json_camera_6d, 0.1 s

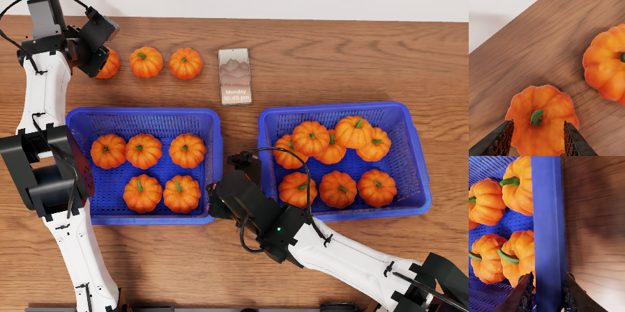R -38 70 828, -51 -23 83, 81 20 55, 17. L -316 -249 940, 16 -30 94, 78 62 6, 35. Camera 896, 1 -35 -94
{"right": {"position": [-0.038, 0.070, 0.828], "rotation": [0.293, -0.953, -0.083, 0.811, 0.202, 0.549], "gripper": 0.017}, "left": {"position": [-0.316, -0.249, 0.940], "rotation": [0.599, -0.730, -0.329, 0.785, 0.617, 0.063], "gripper": 0.035}}

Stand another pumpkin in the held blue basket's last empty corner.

{"right": {"position": [-0.037, 0.072, 0.830], "rotation": [0.284, -0.955, -0.082, 0.819, 0.198, 0.539], "gripper": 0.000}, "left": {"position": [-0.322, -0.261, 0.955], "rotation": [0.605, -0.718, -0.343, 0.782, 0.617, 0.090], "gripper": 0.036}}
